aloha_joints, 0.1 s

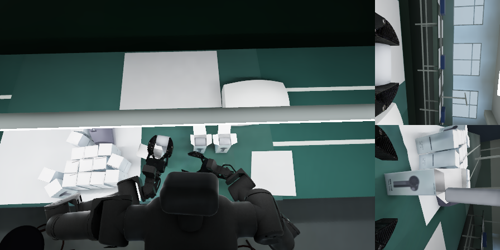R joints 20 -30 26 -107 -4 -2 34, 278 15 164, 35 88 -32, 93 -38 -2, 89. L joints 1 65 -61 -143 24 -8 61, 345 114 388, 97 -22 -6, -22 -98 2, 60. Camera 31 6 1362, 36 -1 -93, -3 -100 0
[0.017, 1.134, -1.064, -2.503, 0.422, -0.147, 1.063, 0.57, 0.342, -0.517, 0.445, -1.867, -0.075, -0.041, 0.600, 0.85]

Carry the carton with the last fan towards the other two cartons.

[0.071, 1.329, -1.030, -2.480, 0.400, -0.371, 1.042, 0.43, 0.171, -0.417, 0.573, -1.795, 0.024, 0.092, 0.645, 0.85]
